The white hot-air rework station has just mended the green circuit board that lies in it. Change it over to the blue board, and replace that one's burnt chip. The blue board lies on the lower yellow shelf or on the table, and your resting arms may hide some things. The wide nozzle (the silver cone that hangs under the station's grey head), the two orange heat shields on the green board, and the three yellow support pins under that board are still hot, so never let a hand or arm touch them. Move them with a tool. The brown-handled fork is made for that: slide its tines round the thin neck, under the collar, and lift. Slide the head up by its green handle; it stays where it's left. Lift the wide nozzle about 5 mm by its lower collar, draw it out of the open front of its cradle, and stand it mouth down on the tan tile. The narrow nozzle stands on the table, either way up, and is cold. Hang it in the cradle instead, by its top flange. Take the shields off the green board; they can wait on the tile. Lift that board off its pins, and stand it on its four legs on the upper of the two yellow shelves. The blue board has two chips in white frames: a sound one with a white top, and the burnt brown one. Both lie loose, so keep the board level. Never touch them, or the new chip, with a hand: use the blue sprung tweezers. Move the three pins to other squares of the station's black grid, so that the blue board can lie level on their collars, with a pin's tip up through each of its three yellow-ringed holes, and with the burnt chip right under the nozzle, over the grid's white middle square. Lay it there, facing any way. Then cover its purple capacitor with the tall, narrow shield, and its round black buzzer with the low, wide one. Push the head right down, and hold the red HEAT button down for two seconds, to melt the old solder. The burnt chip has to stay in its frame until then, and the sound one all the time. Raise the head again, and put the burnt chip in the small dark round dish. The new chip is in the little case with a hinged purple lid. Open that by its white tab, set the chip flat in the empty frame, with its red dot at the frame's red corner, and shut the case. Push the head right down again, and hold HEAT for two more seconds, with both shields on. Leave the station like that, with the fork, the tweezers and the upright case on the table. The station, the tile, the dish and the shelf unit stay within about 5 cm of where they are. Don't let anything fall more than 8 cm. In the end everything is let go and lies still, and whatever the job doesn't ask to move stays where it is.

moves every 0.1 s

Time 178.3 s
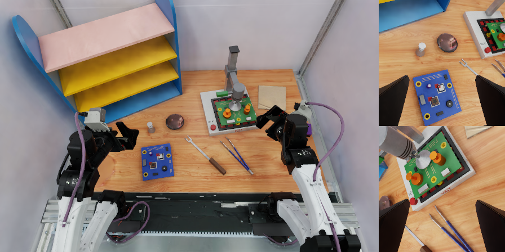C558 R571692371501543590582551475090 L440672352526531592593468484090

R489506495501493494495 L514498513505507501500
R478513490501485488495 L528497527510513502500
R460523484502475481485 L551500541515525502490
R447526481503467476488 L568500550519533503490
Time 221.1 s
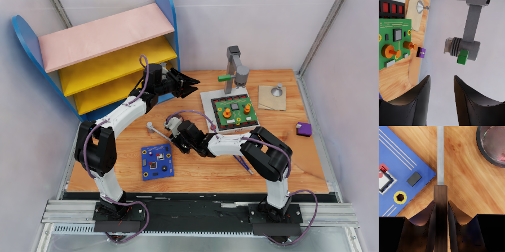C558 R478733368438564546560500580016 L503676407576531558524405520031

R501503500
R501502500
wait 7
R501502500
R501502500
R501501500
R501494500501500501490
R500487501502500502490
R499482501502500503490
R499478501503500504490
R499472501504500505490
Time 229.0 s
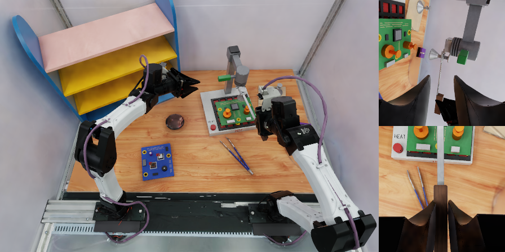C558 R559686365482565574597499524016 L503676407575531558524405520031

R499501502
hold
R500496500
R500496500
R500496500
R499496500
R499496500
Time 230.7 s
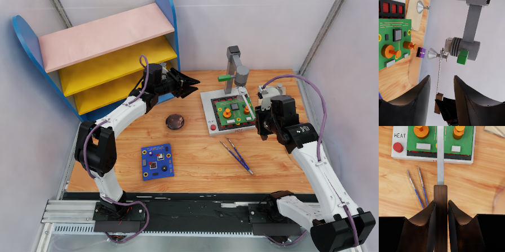C558 R559686366482566573597500524016 L503676407575531558524405520031

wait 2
R499500503
R499500506
R499500506
R499500505
R499500503
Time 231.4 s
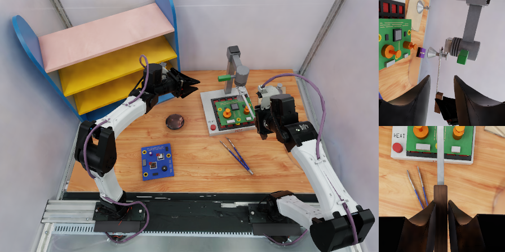C558 R559686366482566573597500524016 L503676407575531558524405520031

R499499503
R499499502
R499499503
R499499502
R499499502
R499499502
R499499502
R500499502
hold
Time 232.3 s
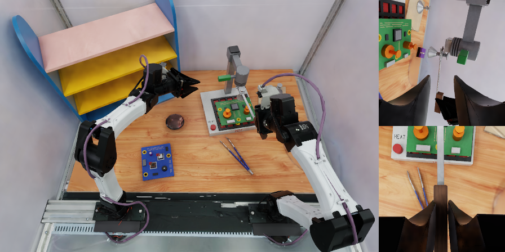C558 R559686367482566573597500524016 L503676407575531558524405520031

hold
hold
R499501503
R499501506
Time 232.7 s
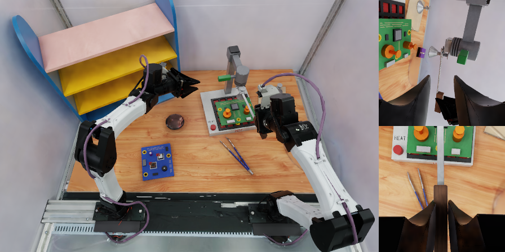C558 R559686367482566573597500524016 L503676407575531558524405520031

R499501505
R499499504
R500497501
R500497500
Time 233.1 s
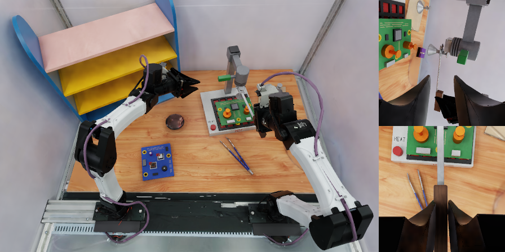C558 R558687368482566573597500524016 L503676407575531558524405520031

hold
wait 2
R499498504501500500490
R498498508
R498499512
